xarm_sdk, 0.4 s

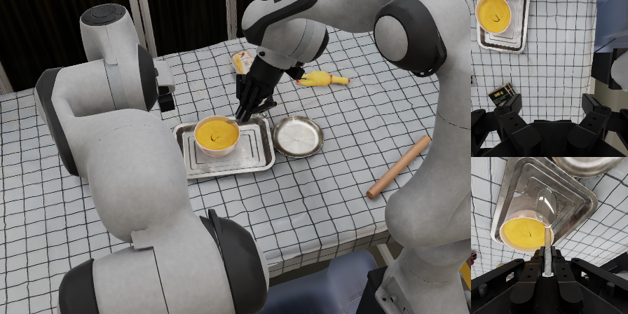R 484 -5 136, -21 53 -82, -93 -38 0, 8. L 326 250 306, -2 -1 -100, -100 0 2, 85. Camera -402 235 1225, 57 -14 -81, -27 -96 -3
right.set_servo_cartesian([484.0, -4.6, 135.8, -179.8, 34.6, -67.8])
right.set_gripper_position(81)
left.set_servo_cartesian([325.8, 250.3, 306.3, 178.7, -0.5, -90.0])
left.set_gripper_position(849)

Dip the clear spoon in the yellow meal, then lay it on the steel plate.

right.set_servo_cartesian([468.4, -70.1, 121.3, -180.0, 15.8, -60.7])
right.set_gripper_position(0)
